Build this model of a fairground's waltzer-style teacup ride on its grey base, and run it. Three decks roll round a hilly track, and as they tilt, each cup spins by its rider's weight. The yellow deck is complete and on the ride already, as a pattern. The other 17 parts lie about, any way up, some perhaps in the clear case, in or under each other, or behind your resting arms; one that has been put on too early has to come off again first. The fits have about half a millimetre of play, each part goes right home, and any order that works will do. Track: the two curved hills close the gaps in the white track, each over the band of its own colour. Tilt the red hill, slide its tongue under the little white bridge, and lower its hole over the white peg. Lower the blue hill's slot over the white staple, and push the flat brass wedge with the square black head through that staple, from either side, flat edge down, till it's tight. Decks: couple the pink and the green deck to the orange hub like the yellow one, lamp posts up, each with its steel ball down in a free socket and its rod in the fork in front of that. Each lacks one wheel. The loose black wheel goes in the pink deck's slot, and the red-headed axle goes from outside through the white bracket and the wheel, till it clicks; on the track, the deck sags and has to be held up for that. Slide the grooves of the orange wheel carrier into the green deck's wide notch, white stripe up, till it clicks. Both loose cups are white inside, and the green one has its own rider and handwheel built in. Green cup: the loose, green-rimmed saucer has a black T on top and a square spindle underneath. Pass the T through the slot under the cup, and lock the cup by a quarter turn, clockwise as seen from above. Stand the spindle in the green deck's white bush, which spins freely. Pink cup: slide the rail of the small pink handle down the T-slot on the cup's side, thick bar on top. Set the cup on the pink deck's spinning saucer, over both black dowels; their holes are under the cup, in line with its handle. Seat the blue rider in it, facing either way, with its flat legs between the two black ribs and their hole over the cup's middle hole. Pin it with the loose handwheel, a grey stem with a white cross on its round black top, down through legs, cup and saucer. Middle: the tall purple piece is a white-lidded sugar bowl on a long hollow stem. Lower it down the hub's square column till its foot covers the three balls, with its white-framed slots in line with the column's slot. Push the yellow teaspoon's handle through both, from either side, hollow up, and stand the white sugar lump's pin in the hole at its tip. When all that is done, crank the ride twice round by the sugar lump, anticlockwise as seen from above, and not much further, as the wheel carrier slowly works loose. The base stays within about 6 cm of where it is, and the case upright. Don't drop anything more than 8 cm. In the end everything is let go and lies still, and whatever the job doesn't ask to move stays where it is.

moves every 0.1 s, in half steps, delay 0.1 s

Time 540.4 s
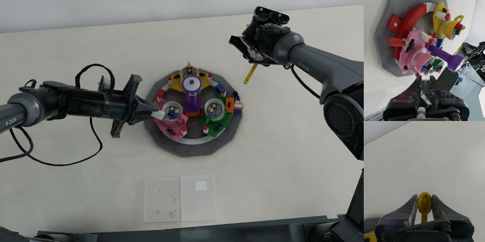C564 R548648374524586546587502451026 L477641327577560521542427553016

R419476520496474500490 L493496528526514505490
R435480511498480500490 L493498522520512503490
R434480507498478500490 L493498522520512503490
R428478506498478500490 L491498524524514505490
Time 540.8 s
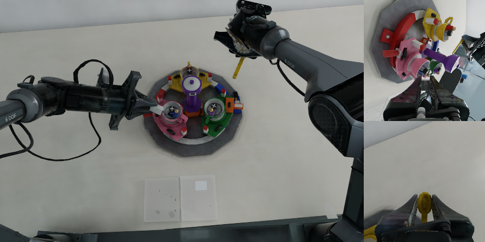C564 R537645377519586547592501461026 L476640330577559523547422542016

R413474510498472500490 L491498526528516505490
R432480505498478502490 L493498520520512505490
R430480499498476502490 L493498520520512505490
R424478496498474502490 L493498524522512505490
